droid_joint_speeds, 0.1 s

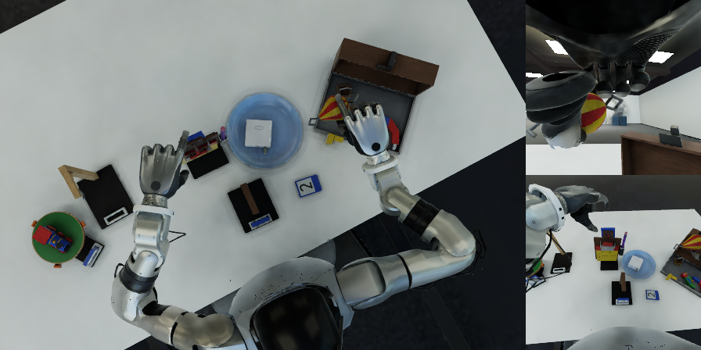R joints 19 -82 8 -32 -14 31 -37, 309 -249 211, 78 20 -59, -61 12 -78, 49, tips -9 -60 139, -10 -123 136, 5 -76 88, 19 -80 86, 30 -85 75. L joints -45 49 -18 -24 26 20 -48, 342 71 274, 26 -37 -89, 81 -43 41, 65, tips -9 59 138, -10 139 133, 7 79 84, 22 81 85, 36 82 77. Camera 183 -22 1339, 6 -3 -100, -40 -92 0

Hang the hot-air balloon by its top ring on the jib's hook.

[-0.55, 0.02, 0.49, -0.14, -0.64, 0.20, 0.02, 0.99, 0.000, 0.000, 0.000, 0.000, 0.000, 0.000, 0.000, 0.000, 0.000, 0.000, 0.000, 0.000, 0.000, 0.000, 0.000, -0.42, -0.38, 0.05, 0.56, -0.42, -0.07, -0.05, 0.18, 0.000, 0.000, 0.000, 0.000, 0.000, 0.000, 0.000, 0.000, 0.000, 0.000, 0.000, 0.000, 0.000, 0.000, 0.000]
